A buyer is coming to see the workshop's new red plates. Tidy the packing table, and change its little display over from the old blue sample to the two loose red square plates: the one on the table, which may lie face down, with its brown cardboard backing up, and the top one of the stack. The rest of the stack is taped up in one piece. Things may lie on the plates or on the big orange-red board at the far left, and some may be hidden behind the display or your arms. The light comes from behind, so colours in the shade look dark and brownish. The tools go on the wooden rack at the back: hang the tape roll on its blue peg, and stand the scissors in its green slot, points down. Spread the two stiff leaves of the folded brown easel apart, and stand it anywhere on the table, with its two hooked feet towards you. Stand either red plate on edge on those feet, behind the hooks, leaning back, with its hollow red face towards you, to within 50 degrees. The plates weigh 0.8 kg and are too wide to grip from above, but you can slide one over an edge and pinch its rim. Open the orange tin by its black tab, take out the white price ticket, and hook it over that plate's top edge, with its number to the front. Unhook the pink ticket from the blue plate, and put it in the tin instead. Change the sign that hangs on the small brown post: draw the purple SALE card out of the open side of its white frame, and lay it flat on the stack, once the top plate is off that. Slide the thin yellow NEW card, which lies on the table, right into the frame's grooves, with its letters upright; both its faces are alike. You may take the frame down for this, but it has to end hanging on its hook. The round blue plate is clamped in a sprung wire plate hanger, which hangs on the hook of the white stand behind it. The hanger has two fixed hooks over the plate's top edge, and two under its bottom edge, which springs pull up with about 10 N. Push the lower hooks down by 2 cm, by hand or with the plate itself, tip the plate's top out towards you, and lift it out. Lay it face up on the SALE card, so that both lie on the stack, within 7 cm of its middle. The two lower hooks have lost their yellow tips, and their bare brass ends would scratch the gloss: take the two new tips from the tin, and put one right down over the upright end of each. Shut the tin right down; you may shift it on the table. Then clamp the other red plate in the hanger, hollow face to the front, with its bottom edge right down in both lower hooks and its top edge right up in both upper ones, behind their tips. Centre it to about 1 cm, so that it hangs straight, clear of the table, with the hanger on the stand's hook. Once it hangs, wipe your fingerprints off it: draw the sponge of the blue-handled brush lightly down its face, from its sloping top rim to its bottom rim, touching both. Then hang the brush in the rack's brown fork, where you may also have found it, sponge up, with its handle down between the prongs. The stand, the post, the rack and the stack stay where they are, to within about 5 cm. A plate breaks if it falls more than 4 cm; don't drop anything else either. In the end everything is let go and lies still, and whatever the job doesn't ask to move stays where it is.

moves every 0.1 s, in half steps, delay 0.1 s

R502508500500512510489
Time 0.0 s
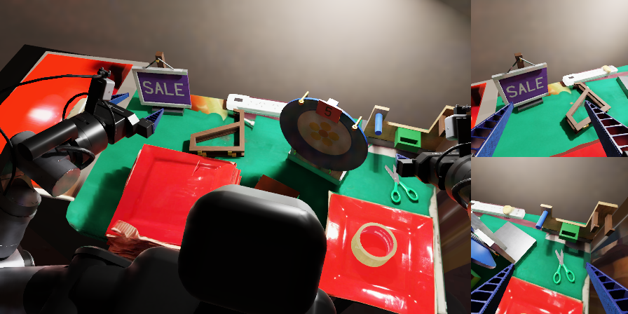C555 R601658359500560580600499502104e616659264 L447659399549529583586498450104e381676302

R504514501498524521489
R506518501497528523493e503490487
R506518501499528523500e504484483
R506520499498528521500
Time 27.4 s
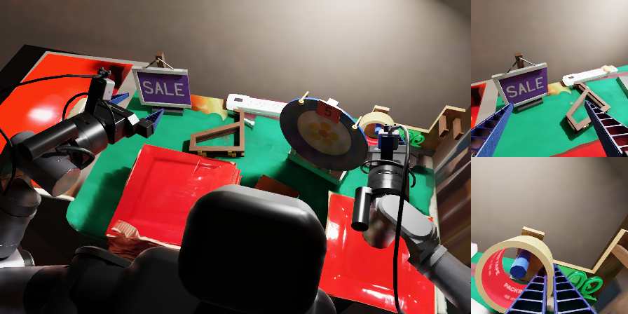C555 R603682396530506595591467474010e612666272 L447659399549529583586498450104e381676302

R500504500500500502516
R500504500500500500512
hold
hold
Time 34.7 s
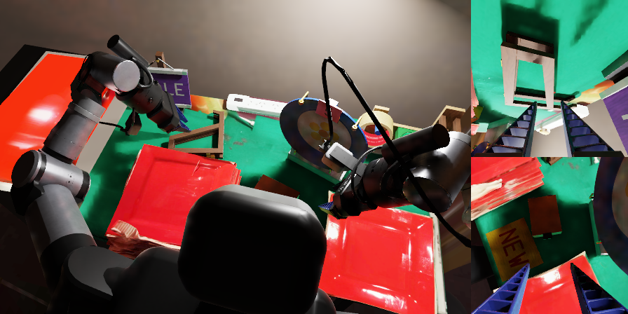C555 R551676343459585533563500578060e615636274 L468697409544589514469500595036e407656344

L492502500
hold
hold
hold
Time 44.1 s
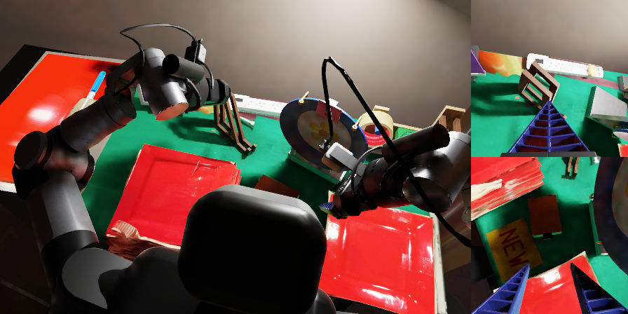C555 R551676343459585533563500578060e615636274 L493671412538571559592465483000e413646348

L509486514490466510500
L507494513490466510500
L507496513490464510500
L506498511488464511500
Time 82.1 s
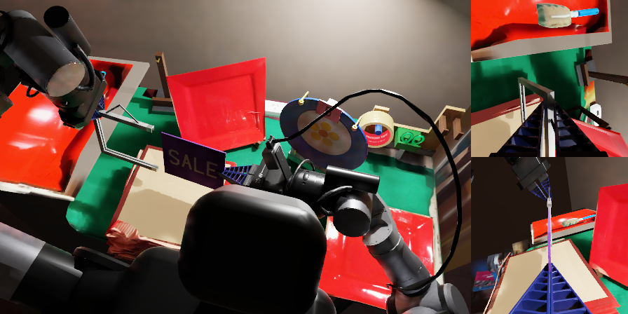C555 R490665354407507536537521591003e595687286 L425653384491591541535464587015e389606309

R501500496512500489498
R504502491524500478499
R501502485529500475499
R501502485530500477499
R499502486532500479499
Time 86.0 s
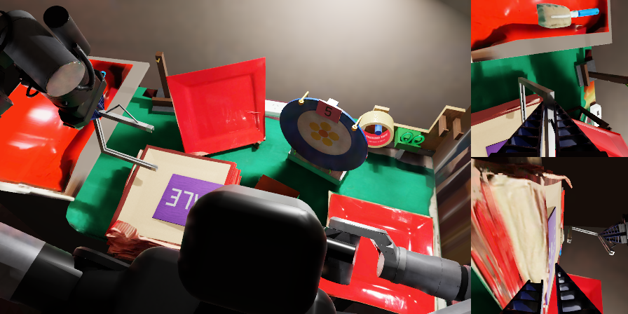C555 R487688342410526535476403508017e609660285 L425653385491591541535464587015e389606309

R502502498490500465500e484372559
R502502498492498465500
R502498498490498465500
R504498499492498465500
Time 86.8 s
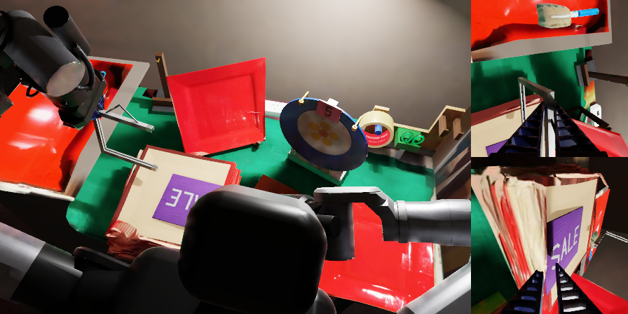C555 R491688341426560530442420519018e602625296 L425653385491591541535464587015e389606309

R515500493
R513500493
R511500495e497476486
R511500495e495474487
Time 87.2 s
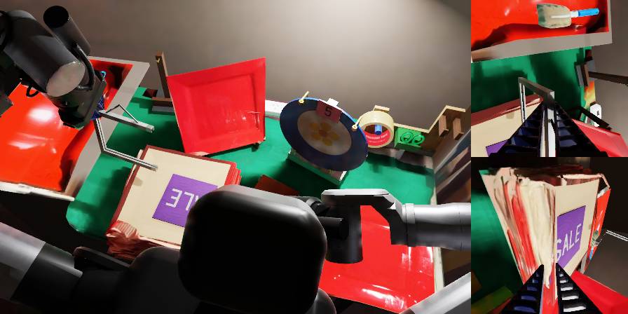C555 R494688340426561530442421519018e603621293 L425653385491591541535464587015e389606309

R511500495
R509500494
R505498495
hold
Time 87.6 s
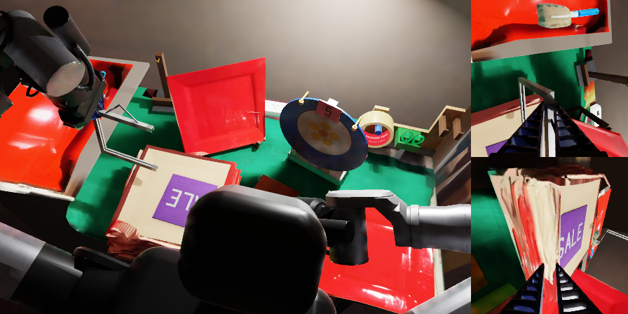C555 R496688340427561530442421518018e603618291 L425653385491591541535464587015e389606309

hold
hold
hold
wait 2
R510496510505500513482
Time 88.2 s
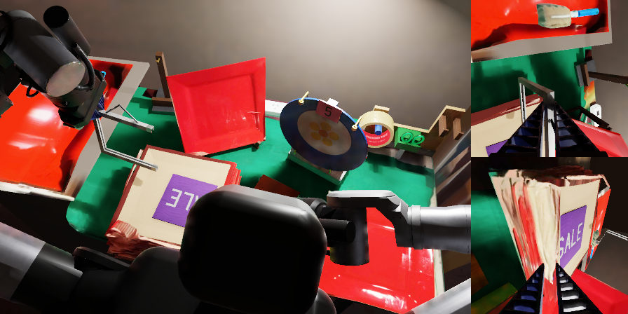C555 R496688339426561530442421519018e604618289 L425653385491591541535464587015e389606309

R521492522512498526482
R550496530512502526494
R566496529513506522500
R561500526509506514500
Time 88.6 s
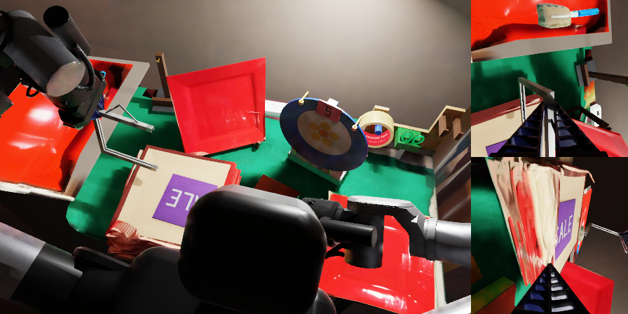C555 R500686342418547533454412512000e609625284 L425653385491591541535464587015e389606309

R560500520506504509500
R568498520505504505500e511496459
R574498521505506503500e513504454
R573500515500504498500
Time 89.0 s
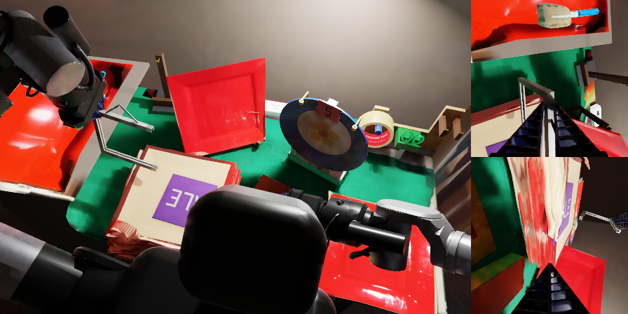C555 R515685347416538538462408507000e613625274 L425653385491591541535464587015e389606309

R574500511494502493500
R570498509496502491500
R560512501493502479500
R550526493487502470500e499490476
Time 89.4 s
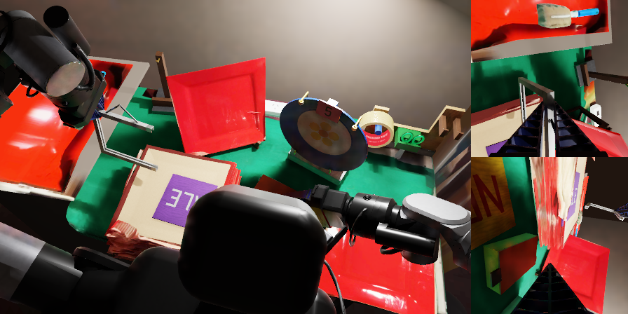C555 R529686348419544537457411511000e613622267 L425653385491591541535464587015e389606309

R536532494487502468500
R523538495487502468500
R507548492485500468500
R496548493486498474500
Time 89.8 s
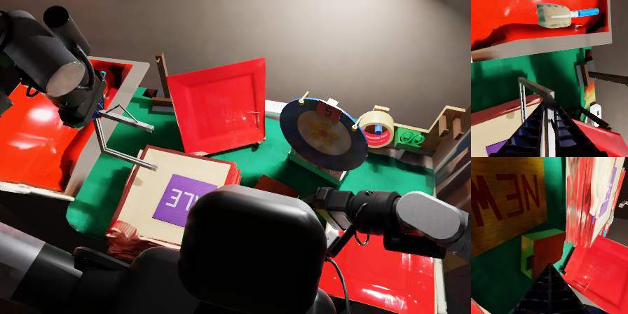C555 R536694346432565533438425522000e612620266 L425653385491591541535464587015e389606309

R492536493490498482500
R493528495491498488500
R489526498492498490500
R492524500494500491500
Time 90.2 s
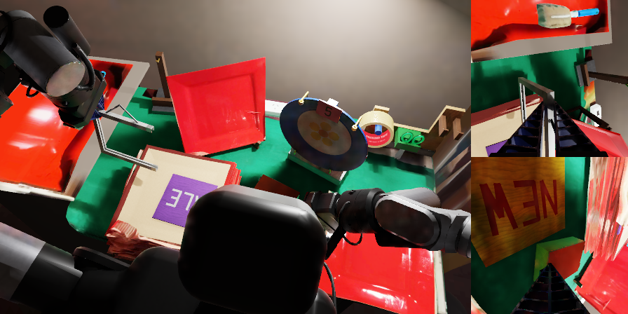C555 R535701345440576526429435527000e610618273 L425653385491591541535464587015e389606309

R494518499496500493500e498508519
R495518497495498495500e501514516
R493514497495498497500
R497512503497500495500
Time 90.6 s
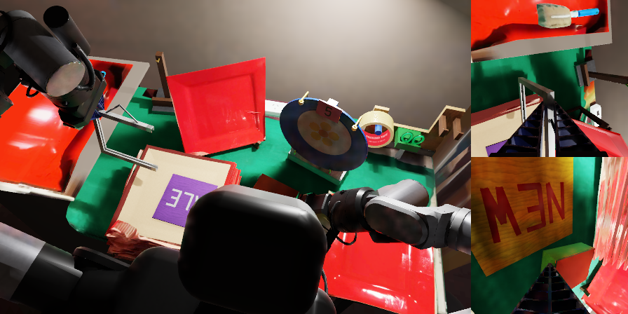C555 R533705345444580523426439529000e609618278 L425653385491591541535464587015e389606309

R497510503
R496510501497500497500e503516512
R497508503e506522507
R497504503
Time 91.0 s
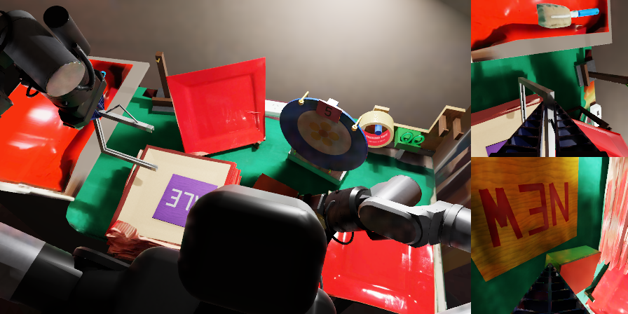C555 R533707344446582521424442530000e609619280 L425653385491591541535464587015e389606309

hold
hold
hold
R502504500
R502508498
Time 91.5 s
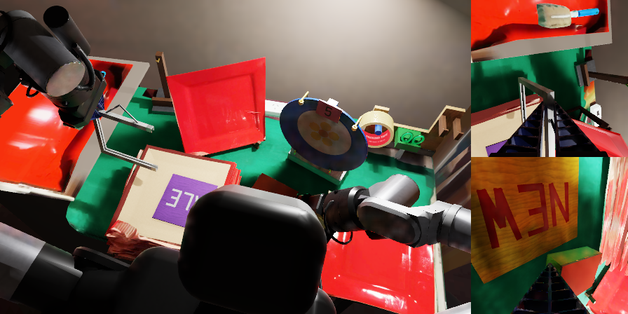C555 R533708345446582521424442530000e609621280 L425653385491591541535464587015e389606309

R503510493
R502510491500500498500
R501508494e509522496
R498504498e509526496
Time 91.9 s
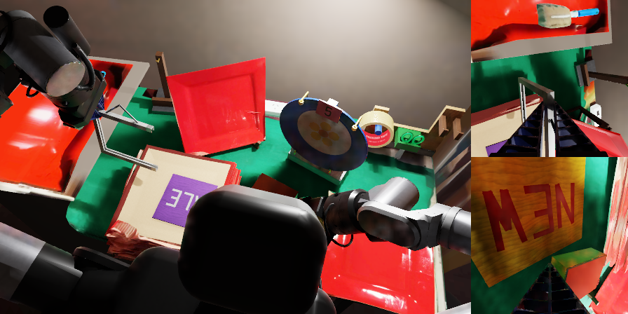C555 R533709344447582522423443530000e609621280 L425653385491591541535464587015e389606309

R500504498
R500506498
R502506500
R500506498
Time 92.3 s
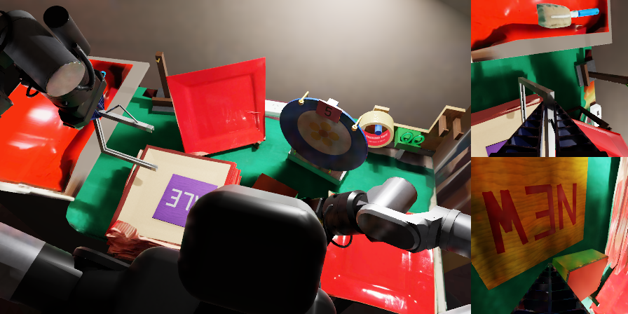C555 R533710344447582522423443530000e611624280 L425653385491591541535464587015e389606309

R500506498
R500500500
R500500500
hold
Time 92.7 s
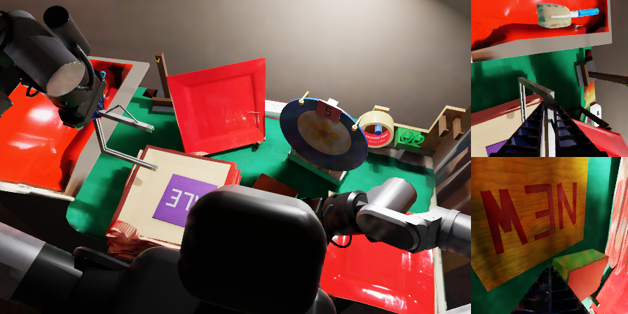C555 R533710344447582522424443530000e611624280 L425653385491591541535464587015e389606309

hold
R495500485
R490502472
R488502464
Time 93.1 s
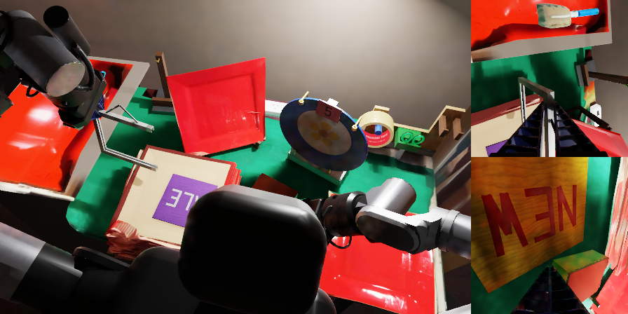C555 R532710343447582522424443530000e611624280 L425653385491591541535464587015e389606309

R488502462
R487502460
R485502460e510510479
R485502460e510512479
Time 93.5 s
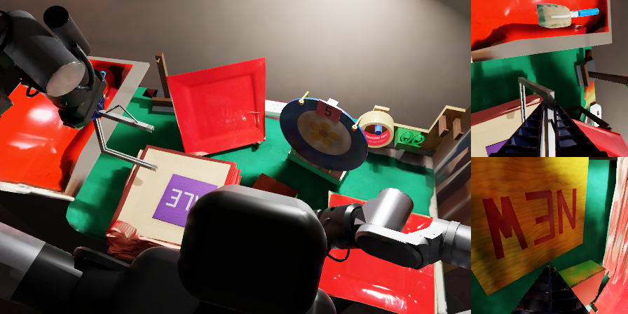C555 R530710336447582522424443530000e611623277 L425653385491591541535464587015e389606309

R487502460
R492502473
R498474490
R502444500
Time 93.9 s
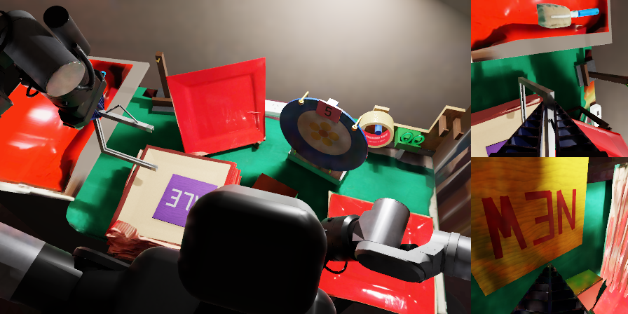C555 R528710330447582521424443530000e612624274 L425653385491591541535464587015e389606309

R499456506
R499486504
hold
hold
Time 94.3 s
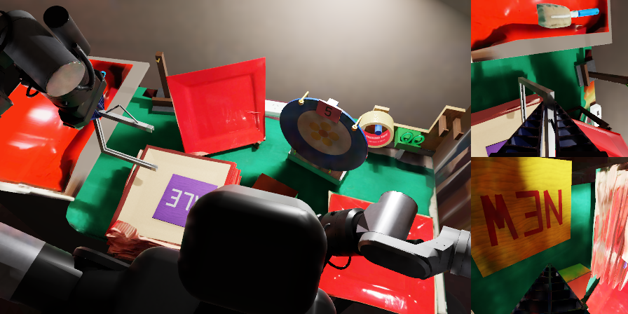C555 R528704331447582521424443530000e612622271 L425653385491591541535464587015e389606309

R509496512516502507522
R515494523530504514522
R519496520531506518516
R518496517529506518500
R525494513530508516500
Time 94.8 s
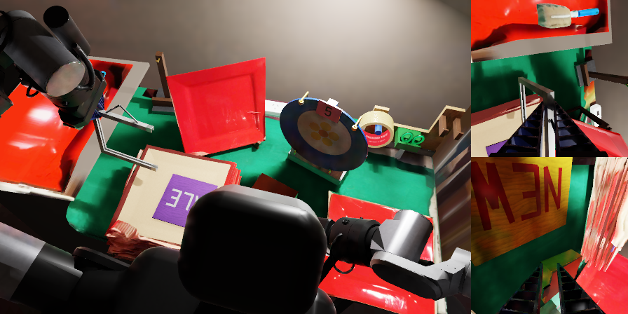C555 R531702336440570539430431519022e614624261 L425653385491591541535464587015e389606309

R528494508530508516500
R532490495529510518500
R542488487529512518500
R544482468521516520500
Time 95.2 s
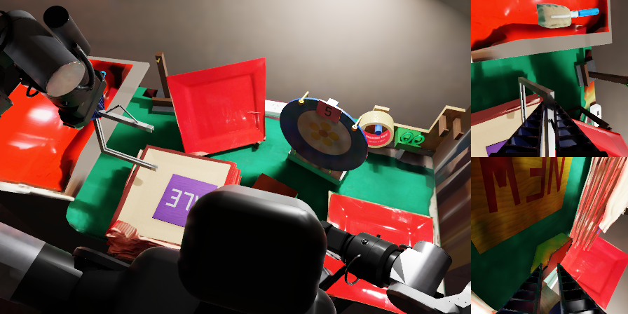C555 R537699337435551556440420504022e614625251 L425653385491591541535464587015e389606309

R542480450513514524500
R529484457510510518500
R523486454500508518500e484468483
R514476442495506526500e481460488
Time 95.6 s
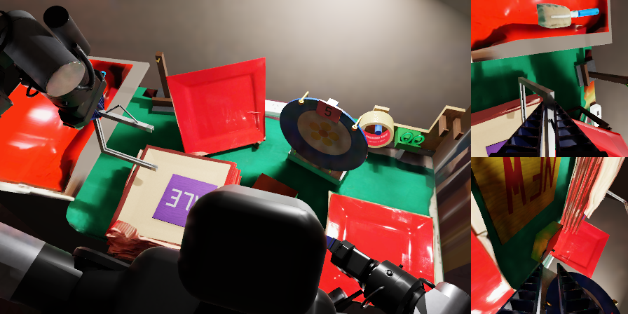C555 R544694329434536566452412500022e611622241 L425653385491591541535464587015e389606309

R512480444495504524500
R506490441492504520500
R500488434490502521500
R498488435488502521500
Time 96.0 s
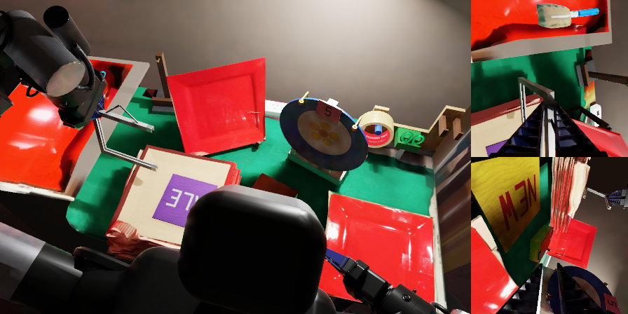C555 R545690317430527566467406504022e608616239 L425653385491591541535464587015e389606309

R501504436489500515500e495482515
R500518433490498510500e506494525
R499526431490496510500
R499540447499496515500
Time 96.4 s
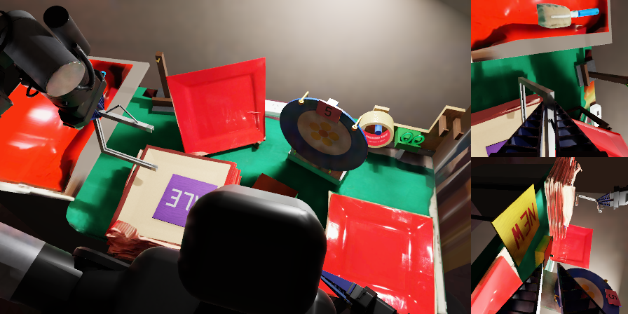C555 R544691303427524564478403510022e608615240 L425653385491591541535464587015e389606309

R500556461505496515500
R499556469505496513500
R504540479502498510500
R501534487504498509500
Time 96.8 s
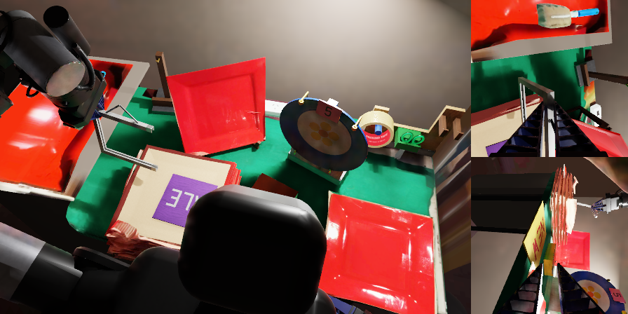C555 R544701296423514562487401507022e614629244 L425653385491591541535464587015e389606309

R499532494506498509500
R500530498506500509500
R502522498506500507500e502546491
R502518498503500505500e499534486
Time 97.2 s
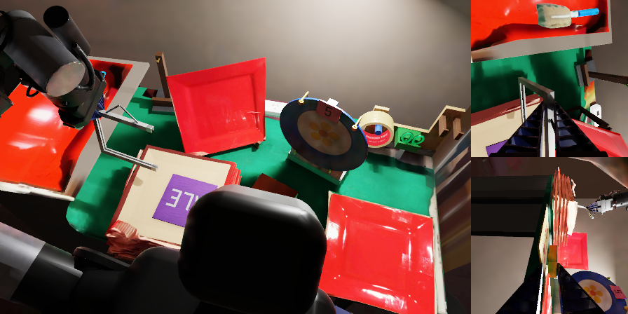C555 R543706295421507561494400503022e616641247 L425653385491591541535464587015e389606309

R502516500503500503500
R500512498503500505500
R500510498
R500512498503500503500
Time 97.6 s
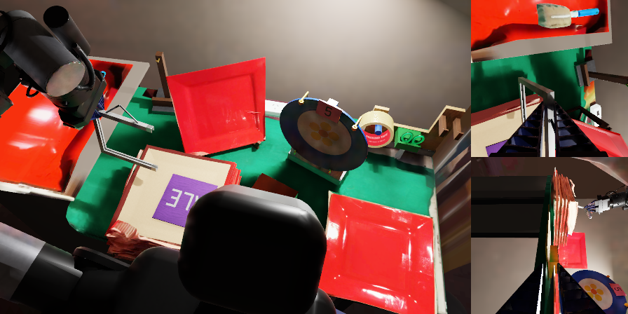C555 R543710295421503561497400501022e616647245 L425653385491591541535464587015e389606309

R502510498503500505500
R502506498
R500502500
hold
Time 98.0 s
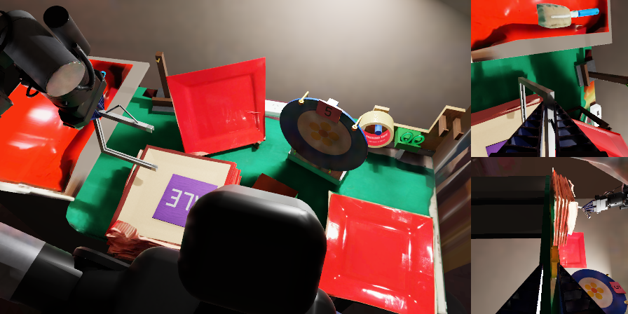C555 R543711294421500561500400499022e616650246 L425653385491591541535464587015e389606309

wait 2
R481498514
R462496531
R462494533
R469494525
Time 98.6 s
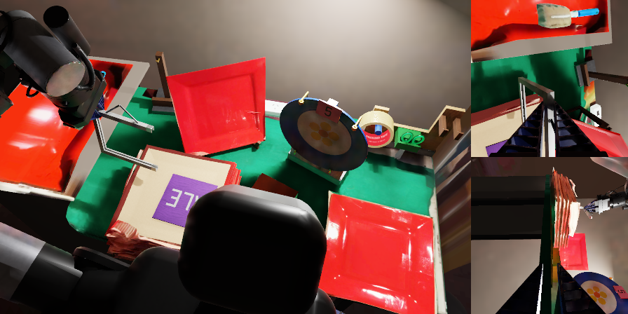C555 R538711298421500561500400500022e616652246 L425653385491591541535464587015e389606309

R472498522
R472498522
R485498514500500500478
R497496505500500500478
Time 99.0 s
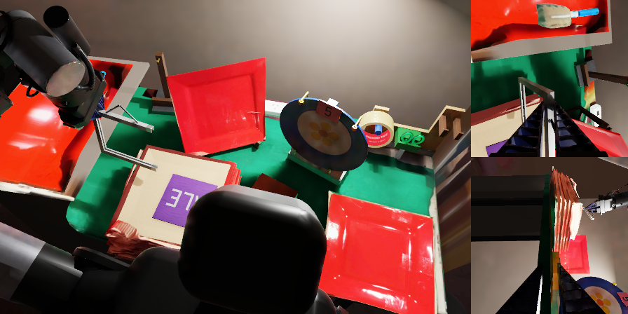C555 R533711302421500561500400500016e616654248 L425653385491591541535464587015e389606309

R502500502500500500491
hold
hold
hold
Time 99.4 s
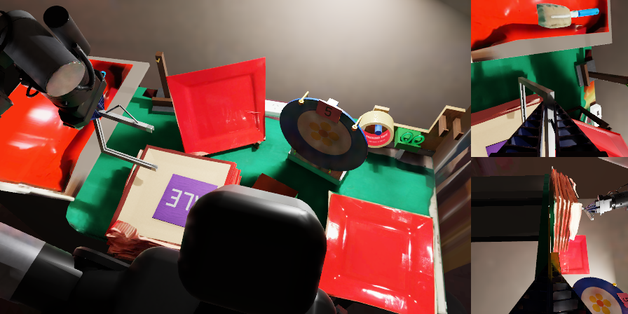C555 R533711302421500561500400500003e616653248 L425653385491591541535464587015e389606309

R499456496
R497410488
R496430491
R495476497
hold
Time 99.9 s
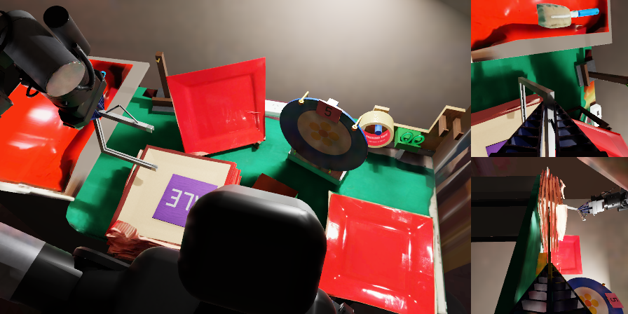C555 R533700301421500561500400500003e616643246 L425653385491591541535464587015e389607309

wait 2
R493472508512498489499 L521502493497500488490
R489444515524496480499 L545504488494500475490
R491452514518496488499 L535502492496500480490
R490460519518494488499 L535500492496500480490
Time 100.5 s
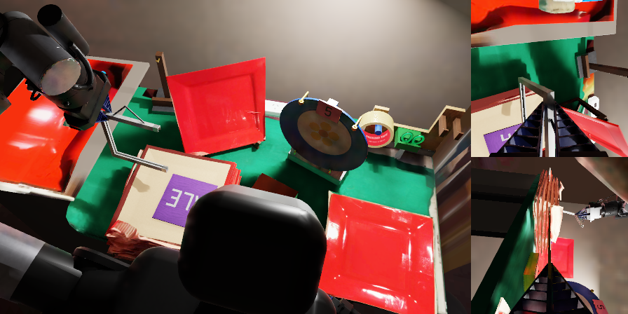C555 R531693303420501560492401490003e616637246 L430654383500592539531463588015e388608309

R489454527524492480499 L549504489494500471490
R488448537530490479499 L533502493496500480490
R489454541531490481499 L510500498
R488458548533492481499
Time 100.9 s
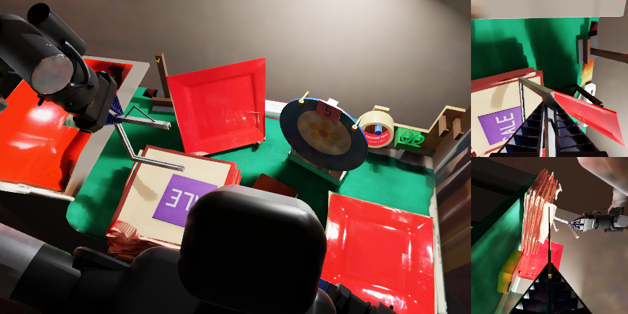C555 R529685309417501555480406473003e615631247 L436655381513593535526462589015e387611310

R486462550533492481499
R482460551533492483499
R479456554535494482499
R473456553535496484499
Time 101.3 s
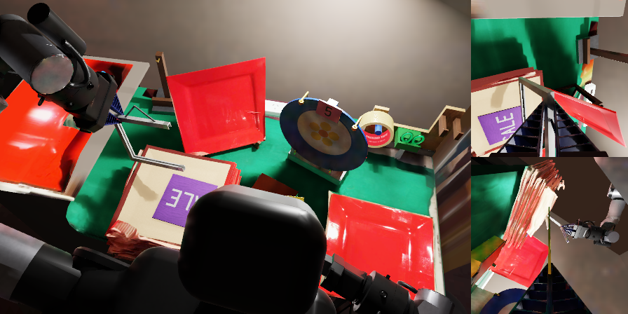C555 R526677319414501551470418451003e615630249 L436655381513593536526462589015e387611310

R468454552533496485499
R480472531521496491499
R476472530521496491499
R468470542528496486499
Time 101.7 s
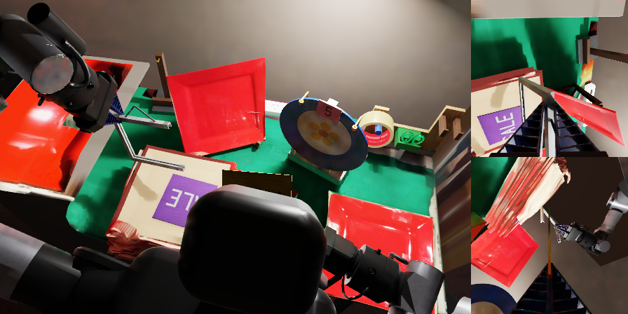C555 R521670328413499549464433435003e616633253 L437655381513593536526462589015e387611310

R478472529521496491499
R478476531520496489499
R469472544528496486499
R462462549535496484499
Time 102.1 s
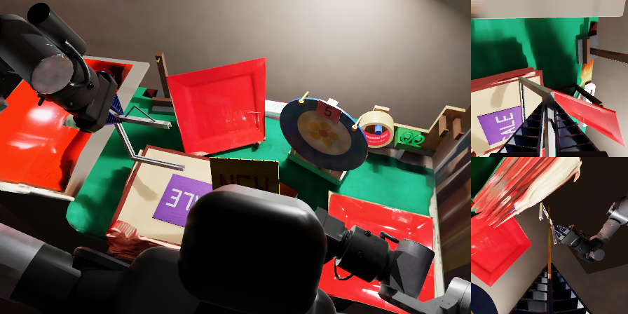C555 R516666335411499546461448424003e617637259 L437655381513593536526462589015e387611310

R464464549533496485499
R478476531520496489499
R483478524517498492499
R481480527517500492499
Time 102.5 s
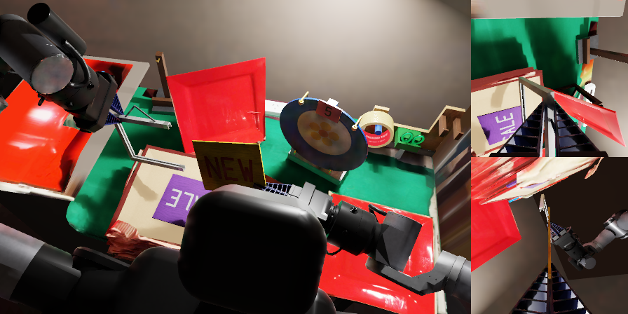C555 R509660343410499543459467415003e617642267 L437655381513593536526462589015e387611310

R479478527519498492499
R484482522515498493499
R485490516509500496499
R486496511
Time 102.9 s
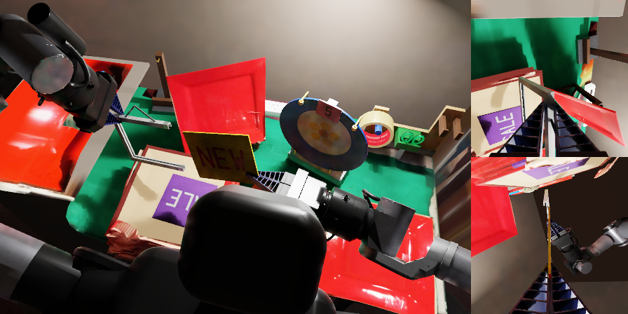C555 R506656347409500542459479411003e616644272 L437655381513593536526462589015e387611310

R488498511502500500499
R490498510
R490498508504500499499
R491498506
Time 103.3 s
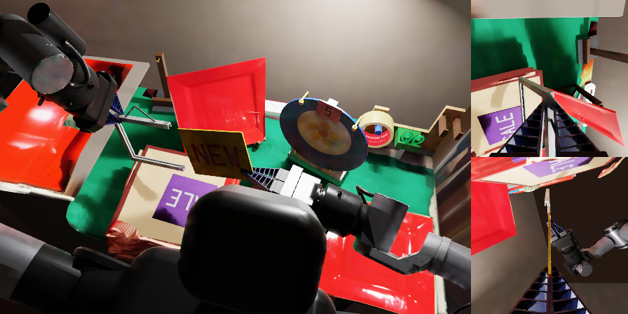C555 R503656349409499542458481411003e615646275 L437655381513593536526462589015e387611310

R492498508504500499499
R493498508
R497498505
hold
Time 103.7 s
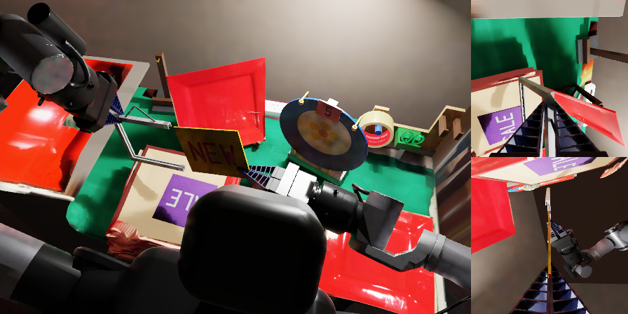C555 R501656350409499542459483411003e615648277 L437655381513593536526462589015e387611310

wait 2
R497502503502500500504
R493506504
R495506503
R497506503500500502500
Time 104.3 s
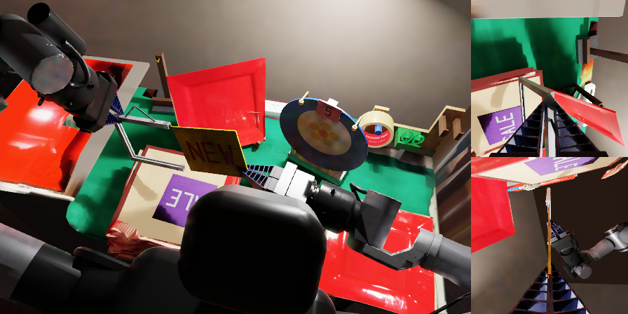C555 R500656351409499542459484410003e614649278 L437655381513593536526462589015e387611310

R495508505
R497506503
R495504503
R493504504
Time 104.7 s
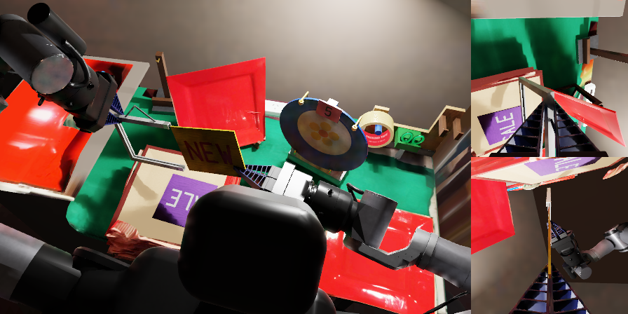C555 R500657351409498542459484410003e614651279 L437655381513593536526462589015e387611310

R493502504
R493504504
R491504504
R491504504
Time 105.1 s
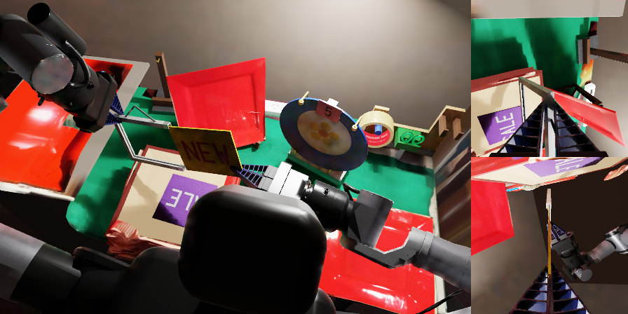C555 R498658352409498542459484410003e613653281 L437655381513593536526462589015e387611310

R491502504
R491502504
R493502504
R495498503
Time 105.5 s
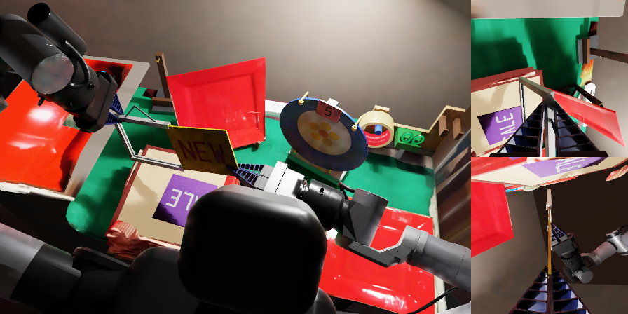C555 R496658353409498542459484410003e612655282 L437655381513593536526462589015e387611310

R497492503
R495496503501500504500
R492502502501500506500
R494504501501500506500
